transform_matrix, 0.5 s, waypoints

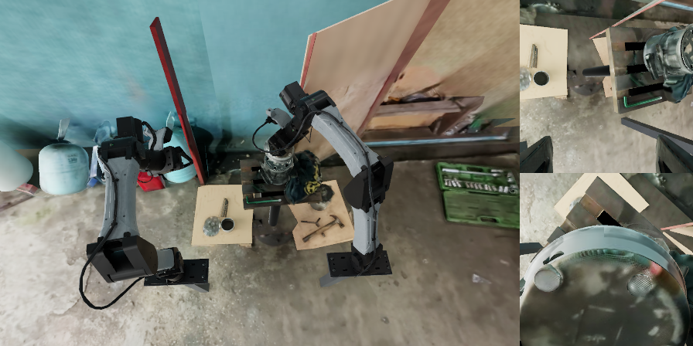R 365 -59 220, 10 33 -94, 71 -68 -17, 95. L 285 264 253, 34 -48 -81, -5 -87 49, 66. Camera -149 41 993, 47 -3 -88, -5 -100 0
right matrix: 0.695 0.712 0.098 0.365 0.652 -0.682 0.330 -0.059 0.302 -0.166 -0.939 0.220; gripper: 0.095
left matrix: 0.938 -0.050 0.342 0.285 0.127 -0.870 -0.476 0.264 0.321 0.491 -0.810 0.253; gripper: 0.066

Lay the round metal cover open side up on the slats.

right matrix: 0.617 0.781 0.092 0.343 0.501 -0.480 0.720 -0.041 0.606 -0.399 -0.688 0.248; gripper: 0.055
left matrix: 0.951 -0.106 0.291 0.302 0.188 -0.549 -0.814 0.182 0.247 0.829 -0.502 0.224; gripper: 0.045
